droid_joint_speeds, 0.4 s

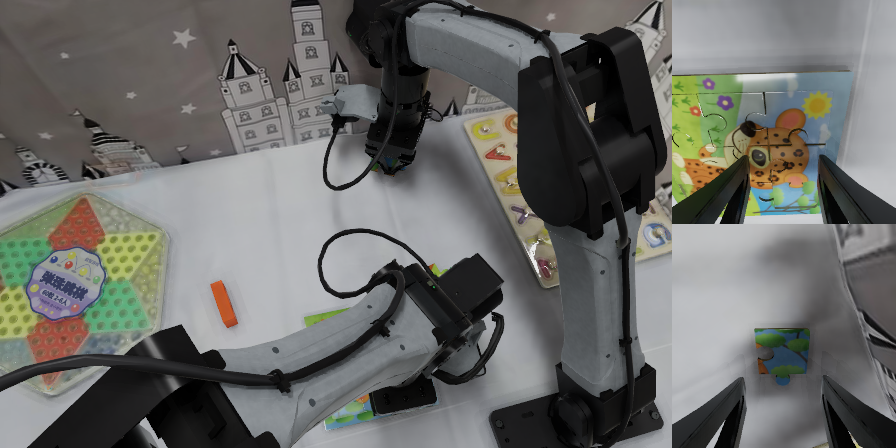R joints 14 128 102 -65 0 -44, 411 -126 34, -1 -1 -100, 85 -52 0, 55. L joints -68 97 57 -51 0 26, 104 -22 28, -1 2 -100, -100 5 2, 49. Camera 7 67 684, 43 -11 -90, -25 -97 0

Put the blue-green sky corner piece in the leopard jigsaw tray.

[0.00, 0.00, 0.00, 0.00, 0.00, 0.00, 0.43, 0.00, 0.00, 0.00, 0.00, 0.00, 0.00, 0.50]
